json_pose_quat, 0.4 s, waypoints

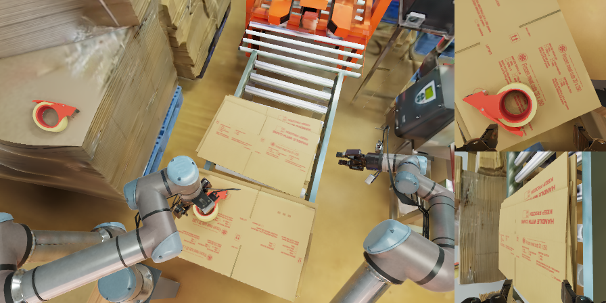R 760 -259 951, 3 88 -47, -2 -46 -89, 61. L 316 240 1138, 0 0 -100, -91 42 0, 88. Camera 83 41 2126, 42 14 -90, 32 -95 0
{"right": {"position": [0.760, -0.259, 0.951], "rotation": [0.517, -0.856, 0.016, -0.009], "gripper": 0.061}, "left": {"position": [0.316, 0.240, 1.138], "rotation": [0.001, -0.537, 0.844, -0.001], "gripper": 0.088}}

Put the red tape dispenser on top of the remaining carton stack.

{"done": true}
